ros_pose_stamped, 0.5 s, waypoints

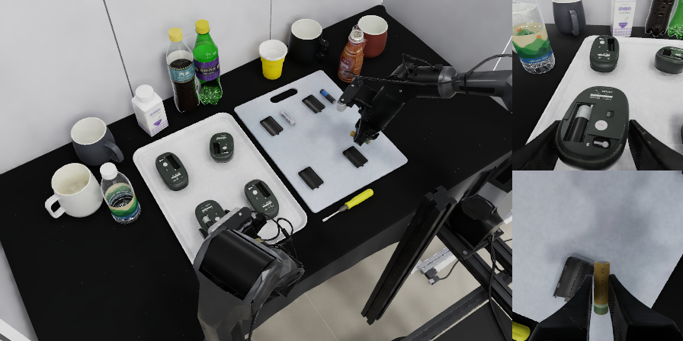R 279 -211 58, 24 9 -97, 41 -91 2, 14. L 255 189 52, 89 15 -44, 16 -99 0, 60. Camera -196 373 952, 48 -30 -83, -53 -85 0
right_pose: {position: {x: 0.2786, y: -0.2109, z: 0.0583}, orientation: {x: -0.970, y: -0.208, z: -0.127, w: 0.019}}
right_gripper: {position: 0.0136}
left_pose: {position: {x: 0.2549, y: 0.1885, z: 0.0520}, orientation: {x: -0.845, y: -0.068, z: -0.528, w: 0.045}}
left_gripper: {position: 0.0602}

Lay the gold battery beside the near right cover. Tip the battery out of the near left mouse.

right_pose: {position: {x: 0.2581, y: -0.2311, z: 0.0336}, orientation: {x: -0.990, y: -0.029, z: -0.139, w: 0.013}}
right_gripper: {position: 0.0000}
left_pose: {position: {x: 0.2596, y: 0.1710, z: 0.0712}, orientation: {x: -0.839, y: -0.105, z: -0.533, w: -0.043}}
left_gripper: {position: 0.0192}
